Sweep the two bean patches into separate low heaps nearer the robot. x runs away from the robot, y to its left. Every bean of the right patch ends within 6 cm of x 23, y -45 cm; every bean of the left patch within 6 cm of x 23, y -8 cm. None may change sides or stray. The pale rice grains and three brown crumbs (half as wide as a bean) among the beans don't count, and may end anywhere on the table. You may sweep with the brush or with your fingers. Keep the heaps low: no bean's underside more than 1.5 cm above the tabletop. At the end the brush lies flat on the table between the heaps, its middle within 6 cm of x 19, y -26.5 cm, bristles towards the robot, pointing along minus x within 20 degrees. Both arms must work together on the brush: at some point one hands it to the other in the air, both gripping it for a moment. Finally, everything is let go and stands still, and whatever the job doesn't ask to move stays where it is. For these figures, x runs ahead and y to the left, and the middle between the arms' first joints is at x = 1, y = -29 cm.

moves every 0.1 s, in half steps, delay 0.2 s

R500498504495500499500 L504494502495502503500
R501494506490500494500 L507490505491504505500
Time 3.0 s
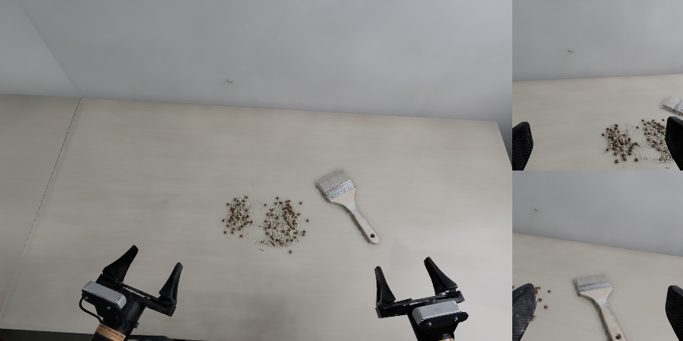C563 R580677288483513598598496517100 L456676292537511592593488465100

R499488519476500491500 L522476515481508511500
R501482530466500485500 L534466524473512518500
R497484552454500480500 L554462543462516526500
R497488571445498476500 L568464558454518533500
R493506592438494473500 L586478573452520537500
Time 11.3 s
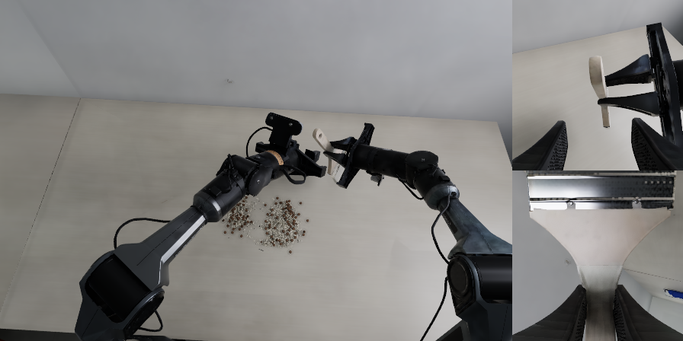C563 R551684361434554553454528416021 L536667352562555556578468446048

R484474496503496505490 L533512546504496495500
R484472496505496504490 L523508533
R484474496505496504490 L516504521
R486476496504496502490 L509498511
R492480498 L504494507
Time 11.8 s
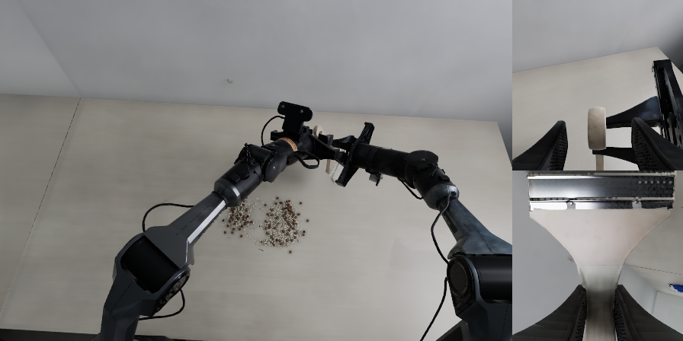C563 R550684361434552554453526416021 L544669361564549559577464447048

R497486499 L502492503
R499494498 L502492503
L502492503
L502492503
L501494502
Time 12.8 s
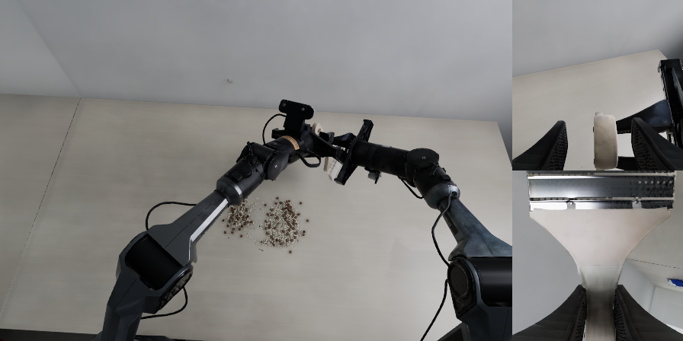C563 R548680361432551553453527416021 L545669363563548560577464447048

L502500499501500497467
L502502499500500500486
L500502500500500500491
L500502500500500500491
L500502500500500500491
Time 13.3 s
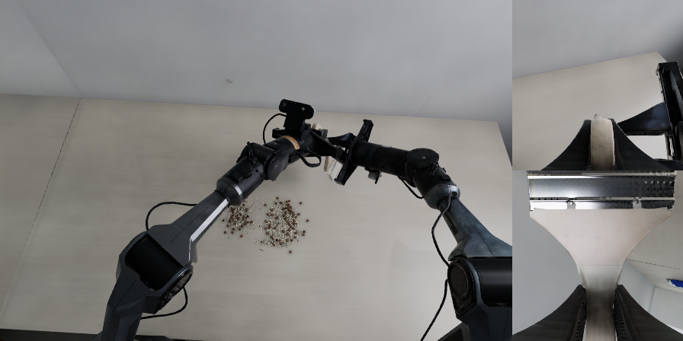C563 R548680361432551553454527416021 L545668363564547561577464447010

hold
R501502502498500501540
R501502502498500501540
R507496496500500500540
R515494489500500500540
R534486474501498497537 L490502499500504504491
R553484460502496492522 L479508496501506511491
R575494441509490479507 L453520490501514527491
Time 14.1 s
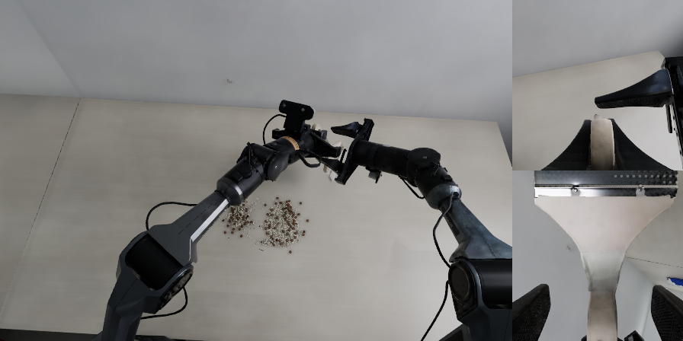C563 R549678360432550553454527416085 L545669363564548560577464447010

R588506429515482466500 L428526483502520540491
R594528414521470451500 L401532471504532551491
R597542403524462440500 L385534460504542555491
R594552391523456436500 L388534449502546552491
R593556385522452434500 L401530444500548544491
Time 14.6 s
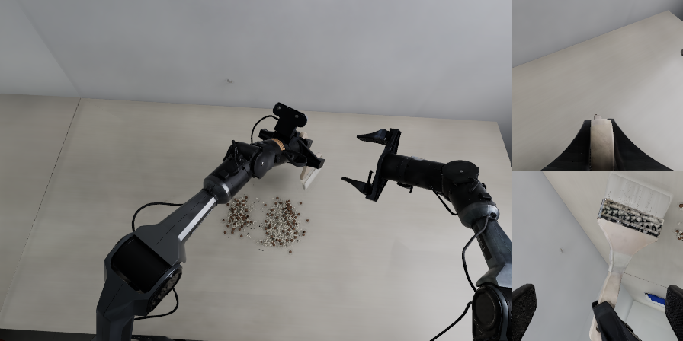C563 R564676347436557551470543415099 L534675359560561552574483435010

R586558377517448437500 L428518451499538531491
R582560373514446439500 L449510460498528520491
R571556379509448447500 L472502475497516511491
R561552385505450453500 L484500484498508504491
R543540413503460466500 L490498490
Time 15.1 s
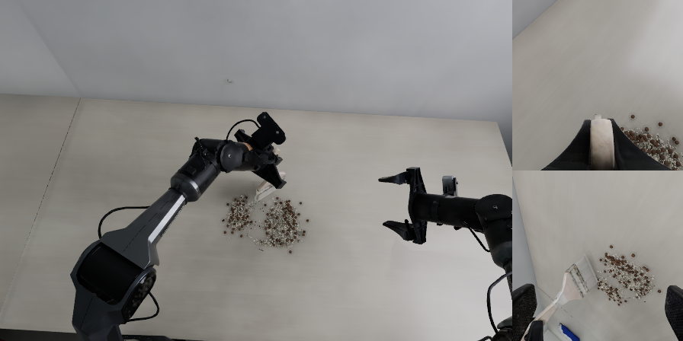C563 R581685323449575541521557421099 L518680351555574538556500417010

R530530435501470477500 L492496493
R516520463500484488500 L491494496
R510514481499492494500 L492494498
R507510492 L494496497
R506508494 L496498498
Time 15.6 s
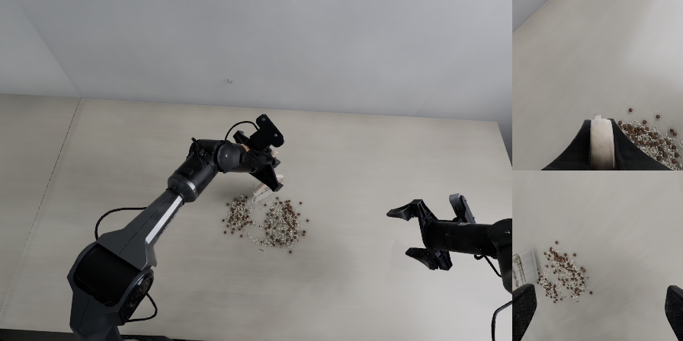C563 R588690309456583533548553430099 L517680349556575536554501416010

R504508495
R504508495
R502508496
R502506496
R501504497
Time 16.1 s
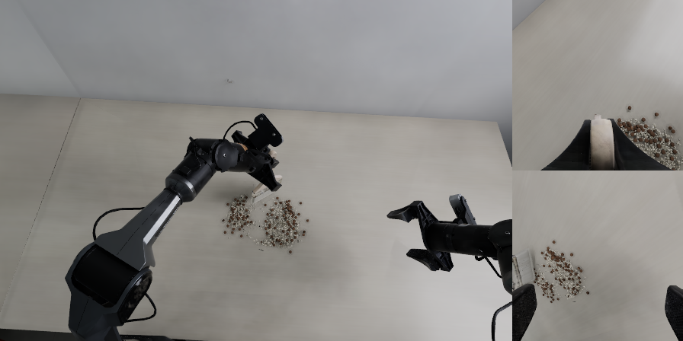C563 R589690308456584532550553431099 L517680349556575536554500416010

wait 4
L504506507
L508510514
L511528519
L514546520
L509548516
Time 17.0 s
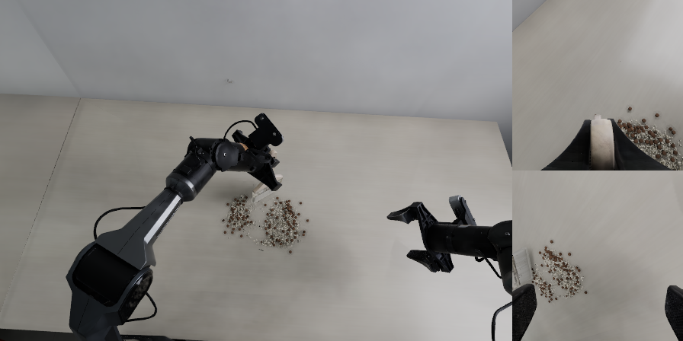C563 R589691308456584532550552431099 L517680350556575536554500416010

L505542513
L505530504
L504520500
L508516491500496500491
L512516481
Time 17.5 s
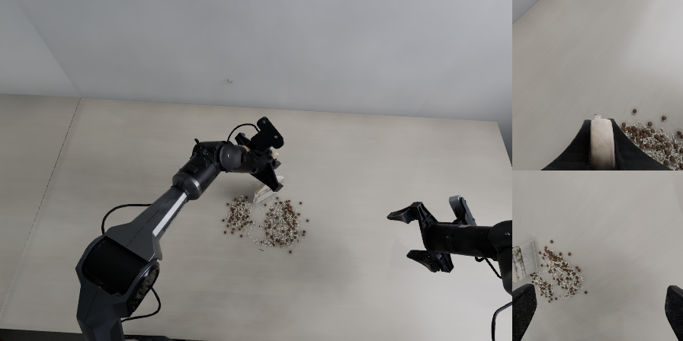C563 R589691308456584532550552431099 L518686352556575536554500416010

L517514469
L525516456498496501491
L533516440497494502491
L539514432498494501491
L546512423498492501491
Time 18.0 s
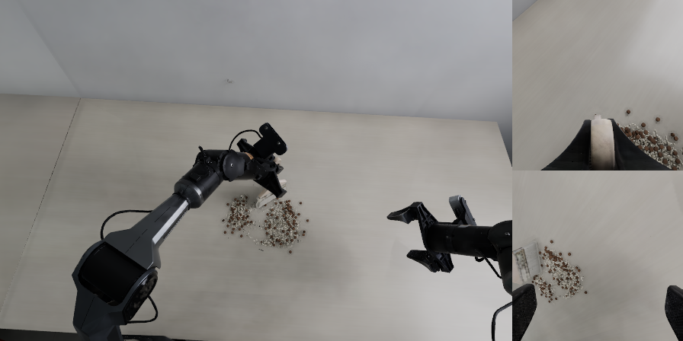C563 R589691308456584532550552431099 L521686347556574537556500417010

L550512418498492501491
L551512416498492501491
L553512415498492501491
L554512416498492501491
L556512417498492501491
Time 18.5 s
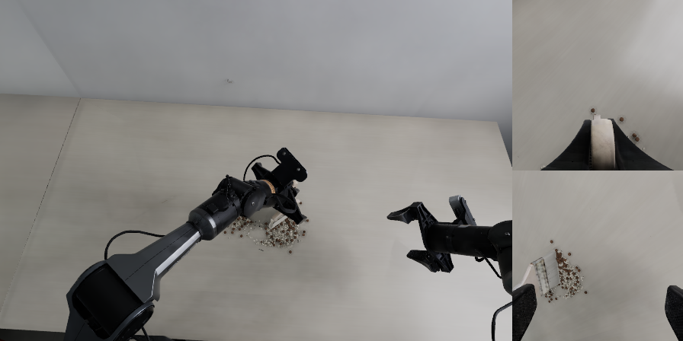C563 R589691308456584532550552431099 L530686332554574540560500420010

L558512416498492501491
L558512416497492499491
L559512418497492499491
L558510421498492501491
L556510429498492501491
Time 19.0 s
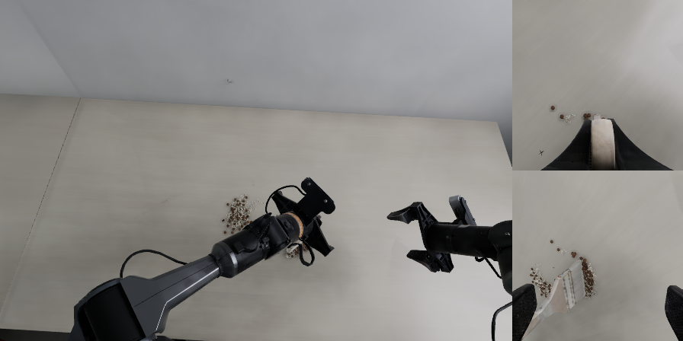C563 R589691308456584532550552431099 L541686316552574543564500423010

L556508436498494501491
L542508453
L530508467501496502491
L516506484
L509504492
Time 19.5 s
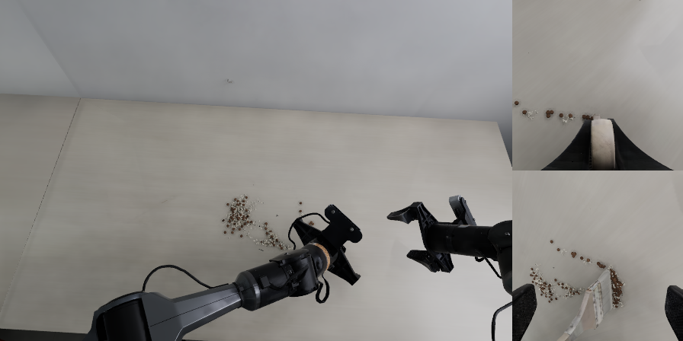C563 R589691308456584532550552431099 L551686303550575544567499426010

L507480496
L503458498
L502434499
L498416501
L498436501
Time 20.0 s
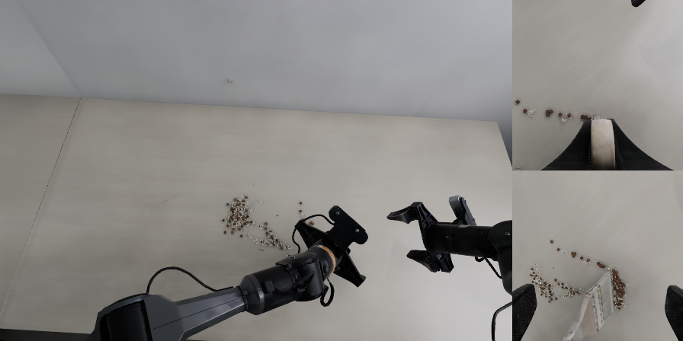C563 R589691308456584532550552431099 L551683302548575545569500427010

L499464503
L499490503
hold
hold
hold
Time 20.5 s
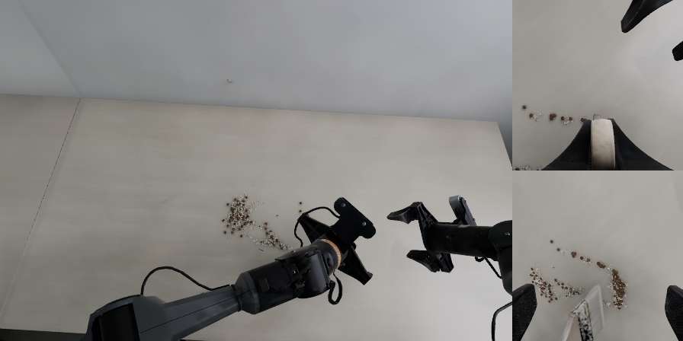C563 R589691308456584532550552431099 L551673302549575544568499427010

hold
L488500511502494499491
L474502519502486499491
L435504539500468500491
L403506556498452501491
L373514568498438501491
L360520573498432501491
L355528573500428500491
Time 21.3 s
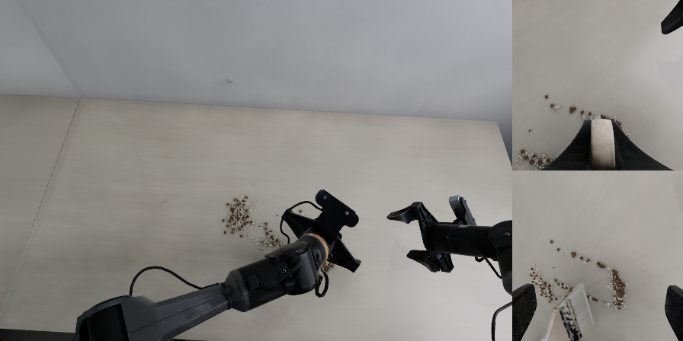C563 R589691308456584532550552431099 L541673308540575552580499440010

L355534573500428500491
L372542562500438500491
L391548551501448502491
L427552530501466502491
L456552516501480502491
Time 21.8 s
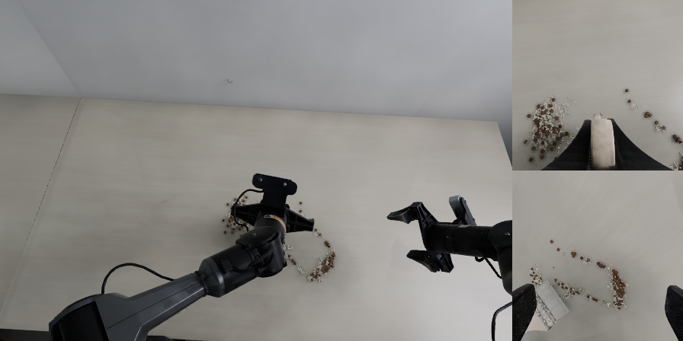C563 R589691308456584532550552431099 L514679322512575565598499482010

L479546507501490502491
L493538504
L500526500
L503518498499502503491
L511516496499506503491
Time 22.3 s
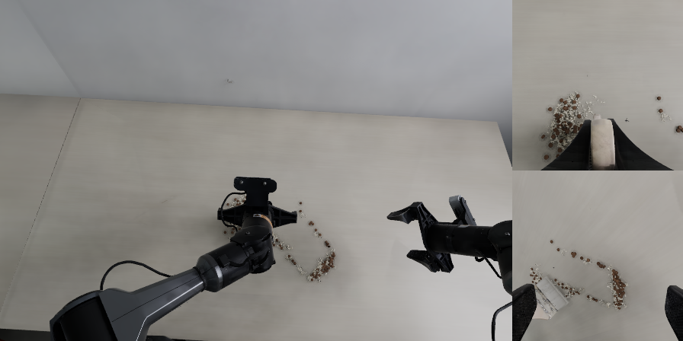C563 R589691308456584532550552431099 L507685326504574567600499495010

L519514494499508503491
L531514489499512503491
L543514487499514503491
L560514480498520501491
L572514473498524501491
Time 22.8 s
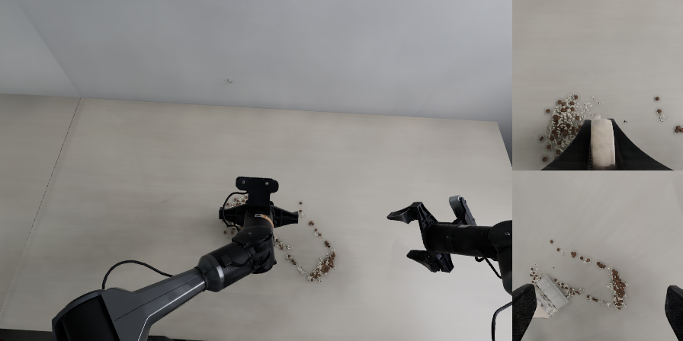C563 R589691308456584532550552431099 L508685326505574567600500493010

L584512466497532499491
L591510462498536501491
L594510455498538501491
L596510450500540500491
L593508445499540498491
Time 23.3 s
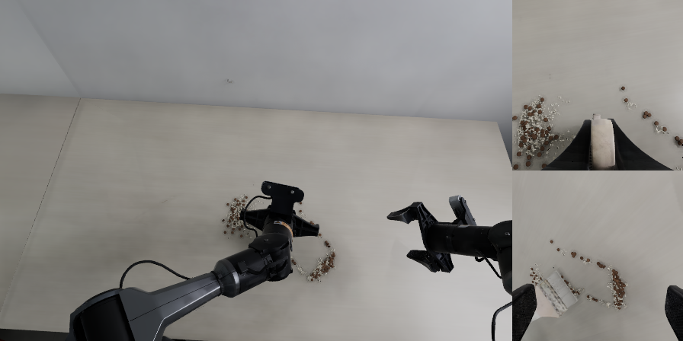C563 R589691308456584532550552431099 L522686321516574565597500476010

L594508442499540498491
L590508440497538499491
L588508436498538501491
L579506437500534500491
L571506439499530498491
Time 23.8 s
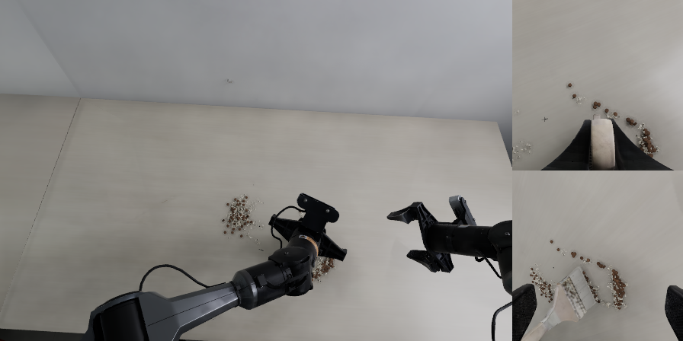C563 R589691308456584532550552431099 L541686311534574558586500449010

L553506451499522498491
L539506464497516499491
L524506477498510501491
L514504485499506498491
L508480491
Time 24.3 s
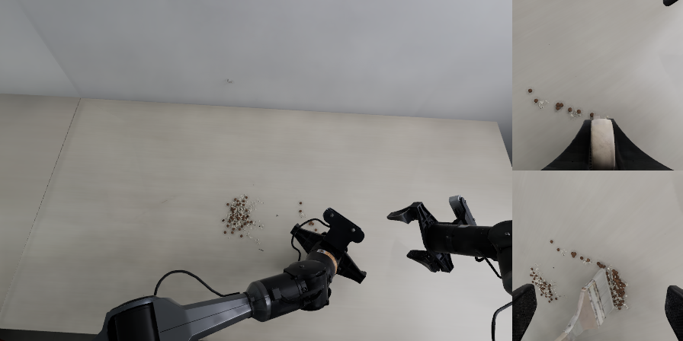C563 R589691308456584532550552431099 L550686304541575553579501438010

L505456493
L500430496
L495414499
L494436497
L493468500
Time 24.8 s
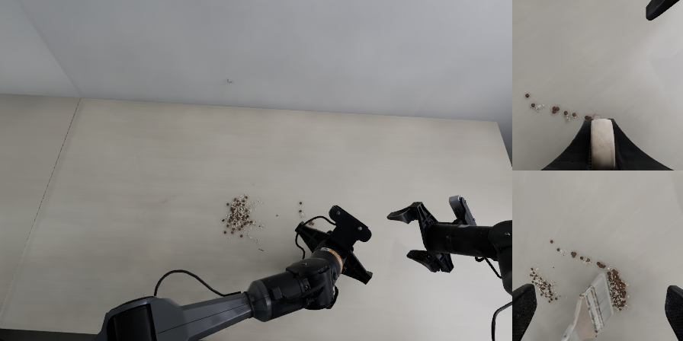C563 R589691308456584532550552431099 L551679303542575551577500436010

L493492500
L496502500
hold
hold
hold
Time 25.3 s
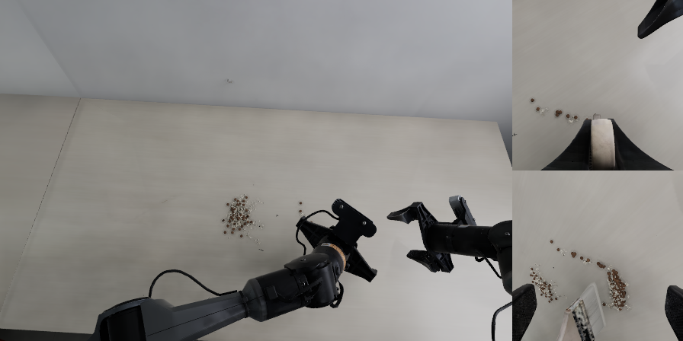C563 R589691308456584532550552431099 L551673302543574551577499436010

L479506507498490501491
L461512516498480501491
L431536528498464501491
L410556540499452503491
L423568535501458502491
L448570525501470502491
L476552514502486499491
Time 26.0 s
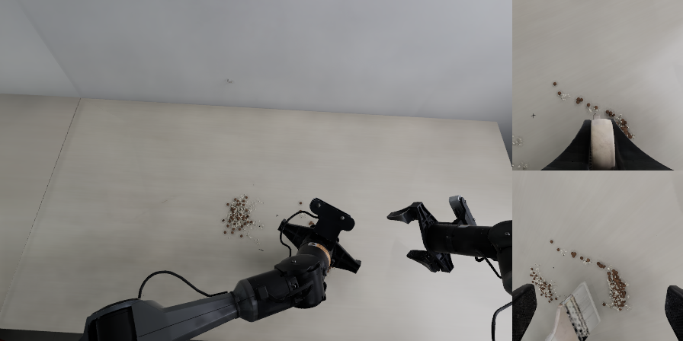C563 R589691308456584532550552431099 L540679306532576557588500452010

L496536505
L509524500501504497491
L515516494502506499491
L532512484501518502491
L547512473501526502491
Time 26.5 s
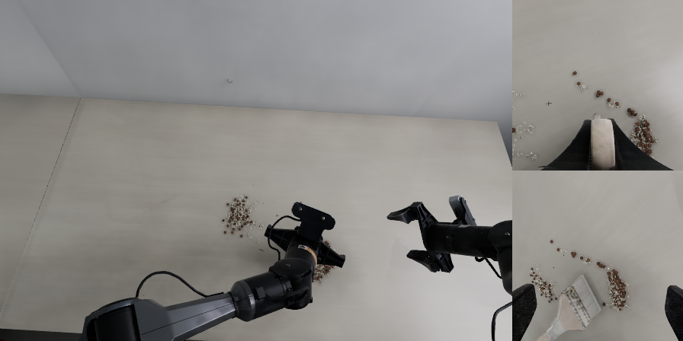C563 R589691308456584532550552431099 L535686309527575560592499460010

L565508461501538502491
L581506449500546500491
L584506445500548500491
L579506448502548499491
L560506459502536499491
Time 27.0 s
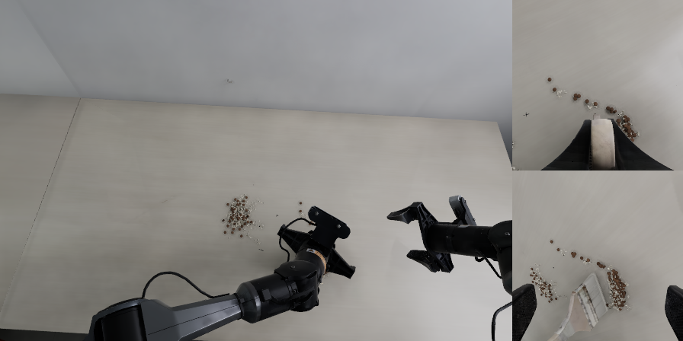C563 R589691308456584532550552431099 L544686304537575555583500444010

L545506470499526498491
L531504478499514498491
L522502483499508498491
L514480488
L510456490
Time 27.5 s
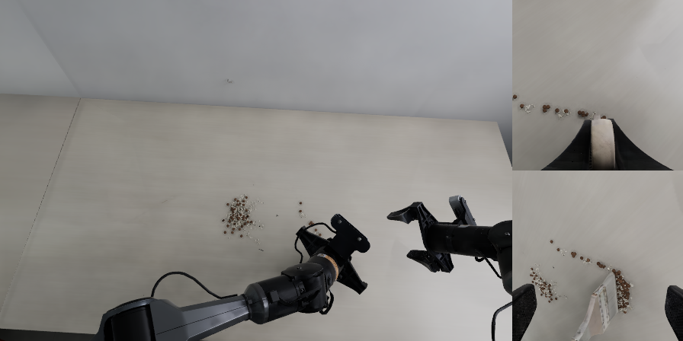C563 R589691308456584532550552431099 L552686299546575547570502429010

L505432493
L497416495
L495436496
L498466497
L499492498
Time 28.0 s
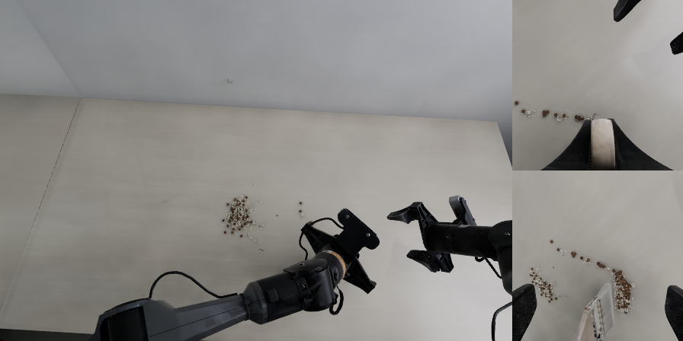C563 R589691308456584532550552431099 L553676298548575546569500428010

hold
hold
hold
L496502516500502500491
L488502532500504500491
L473502570500510500491
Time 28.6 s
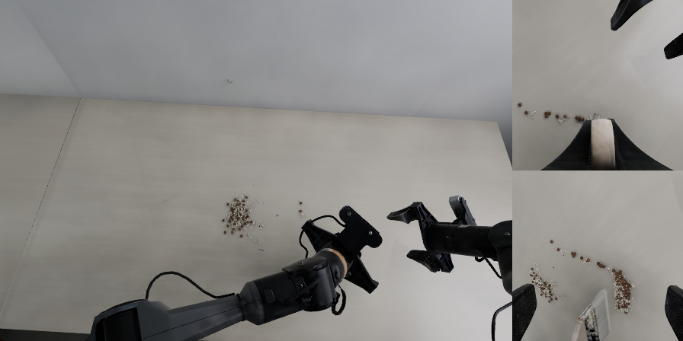C563 R589691308456584532550552431099 L553673298548575546569500427010

L464500599502514499491
L456506620502518499491
L452510626502520499491
L454520630503522498491
L456526633503522498491
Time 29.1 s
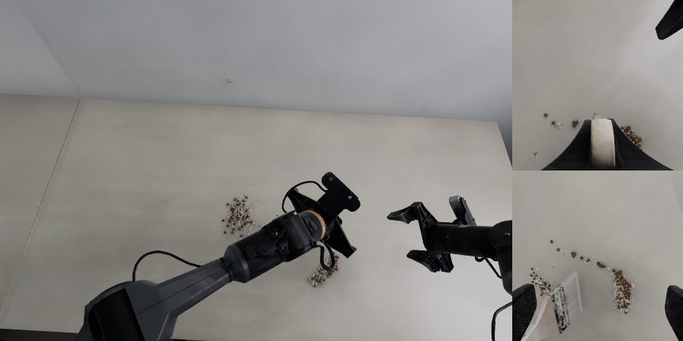C563 R589691308456584532550552431099 L545673316550576541564500423010

L461532626504520495491
L464538615502518496491
L478548575502514499491
L489552541502510499491
L501544513
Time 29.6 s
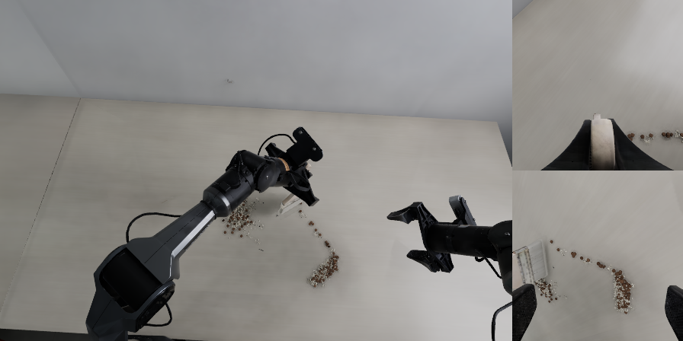C563 R589691308456584532550552431099 L535680343556575535553500415010

L506534503
L509522495
L511514487499502498491
L521512465499506498491
L528512445498510501491
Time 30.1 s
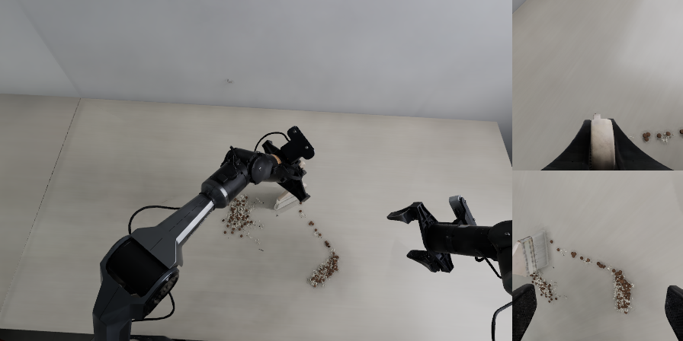C563 R589691308456584532550552431099 L534686346557575534550501413010

L539512420497516499491
L547512404496518500491
L545512398496520500491
L544512396496520500491
L540512397496520500491
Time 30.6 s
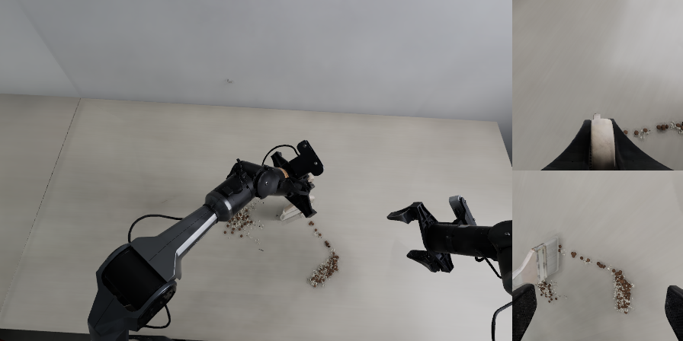C563 R589691308456584532550552431099 L539686335560574529542501409010

L538512398498520501491
L536510397498520501491
L535510395498520501491
L531510402497518499491
L527508411497516499491
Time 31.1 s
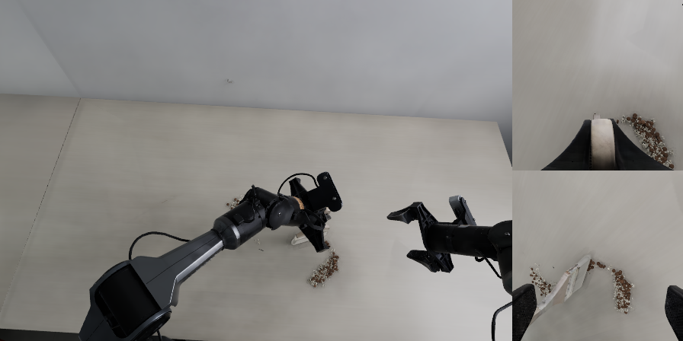C563 R589691308456584532550552431099 L547686313564575519527501404010

L520508431497512499491
L513506451498508501491
L506506471
L503504482
L500480488
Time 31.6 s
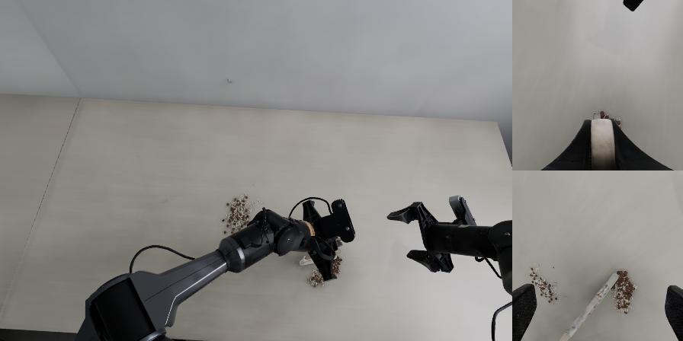C563 R589691308456584532550552431099 L551686302565575513519501402010

L498456492
L498430497
L498410501
L497436499
L496468500
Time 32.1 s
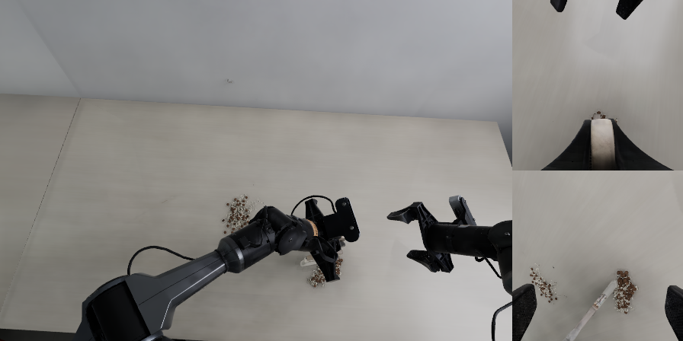C563 R589691308456584532550552431099 L551679301565575512518500402010

L496492500
hold
hold
hold
hold
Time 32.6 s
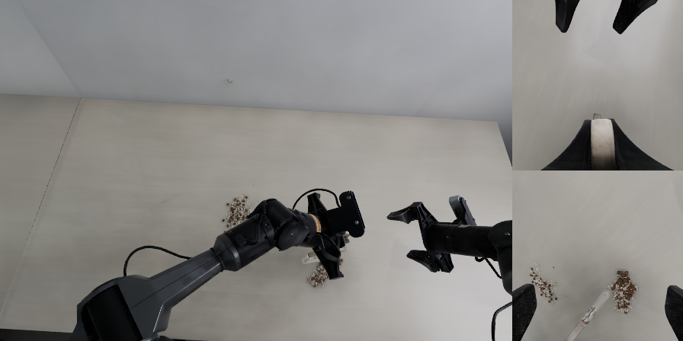C563 R589691308456584532550552431099 L551673301565575512517501402010

hold
R491500505503494498500 L489498513
R484502509507490496500 L476498527499498498491
R463502516517476490500 L446498559500496500491
R444502523527462487500 L423498579500496500491
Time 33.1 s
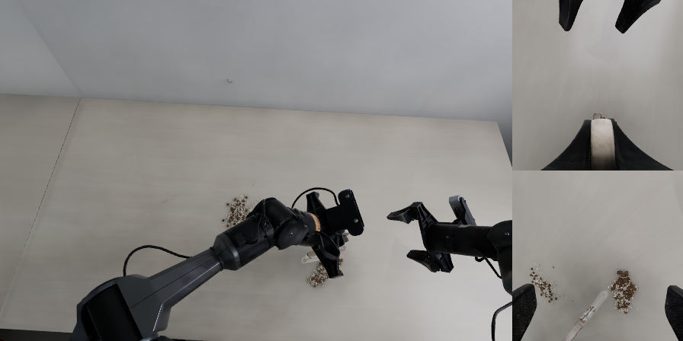C563 R588691308456584532550552431099 L550673302565575513519500402010

R419500528536448482500 L399504594498496501491
R402498530544440480500 L390510602498496501491
R392494525548436479500 L387516601498496501491
R390492517553434479500 L389518600498496501491
R388490506553434479500 L391526599
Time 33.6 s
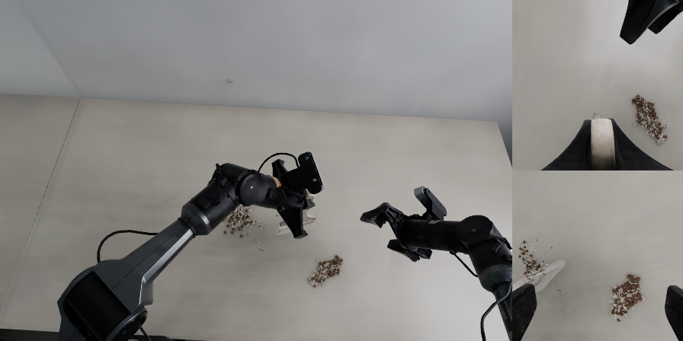C563 R574693311455583532574555461099 L532672322564575517524501403010

R387488500555434480500 L395530602497498502491
R387486488555436480500 L400530599
R388484481556436482500 L406528593497498499491
R392484472556438482500 L430522567
R395484465556438482500 L452518546
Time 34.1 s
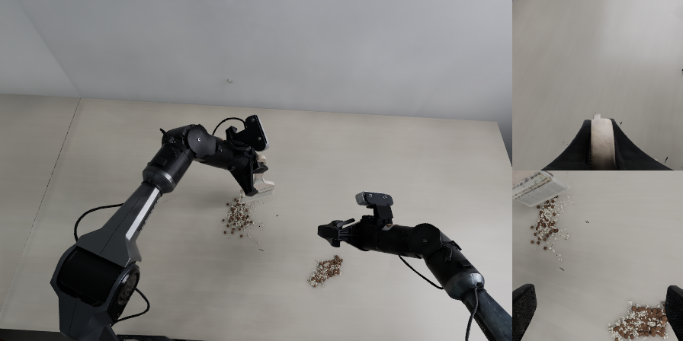C563 R550694310449579536586547519099 L508676345562576520529501404010

R409482462551444485500 L480512521
R424482463546452488500 L499508503
R445482472535466494500 L509506495
R462484482528476496500 L509504492
R479484491518488499500 L510504494
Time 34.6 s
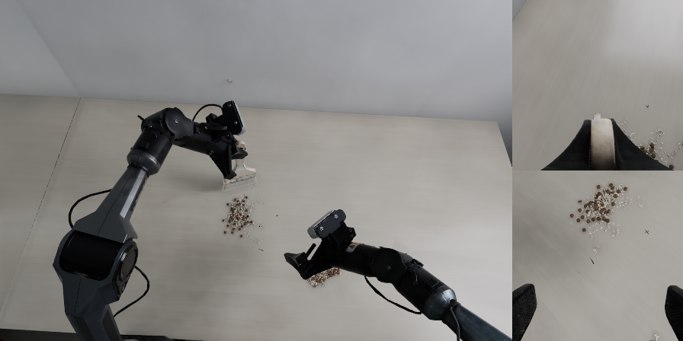C563 R531694302443573537573524564099 L499678354562576521531501405010

R490484499510494501500 L510504494
R496484500506498503500 L509504495
R497484502506500503500 L505502497
R497486502506500503500 L503502498
R497486502
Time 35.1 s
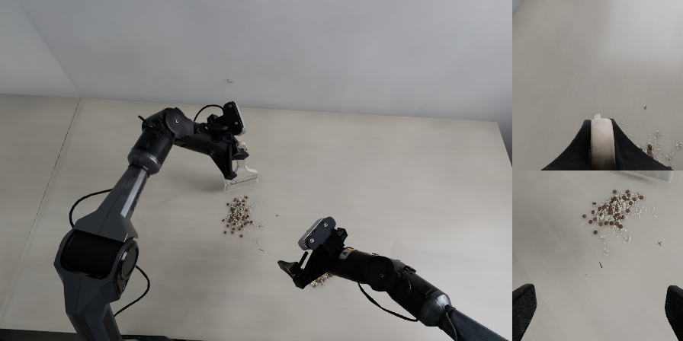C563 R528694300442572538568517572099 L499678354563575519530500404010

R498488501
R498492501
hold
hold
hold
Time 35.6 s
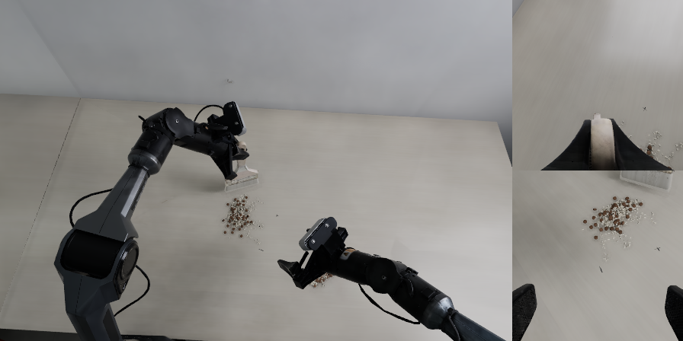C563 R527692300441570540568517572099 L499678354563575519529499404010

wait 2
L499510498501498502491
L498520497
L496538498
L496548500
L496540505
L497532506504496500491
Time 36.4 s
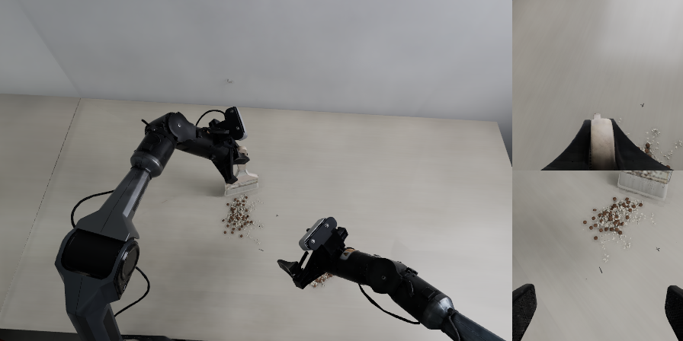C563 R527692300441570540568516572099 L500683352563576518529499404010

L496520500
L494514494
L491512473
L490512455499496503491
L487514434497496502491
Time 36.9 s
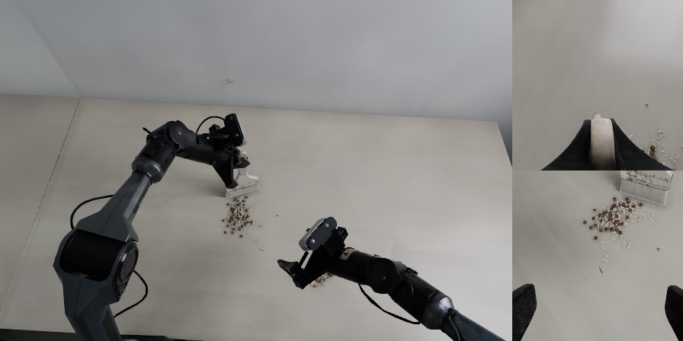C563 R527692300441570540568516572099 L500686352564574520530501404010

L488512422497494502491
L485512414497494502491
L486512411497494502491
L486512411
L487510413
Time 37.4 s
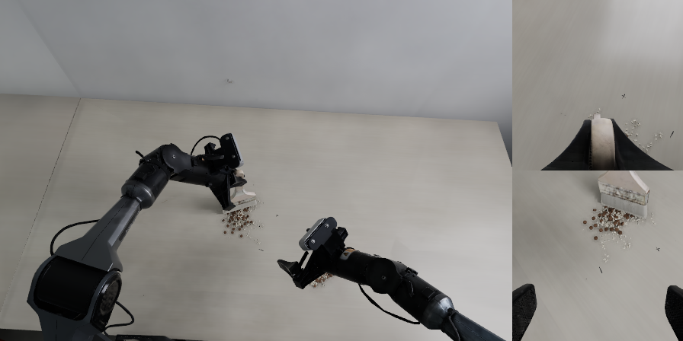C563 R527692300441570540568516572099 L498686338563575522532501405010

L488510419498496501491
L487510425
L490508446
L493508463
L494506481
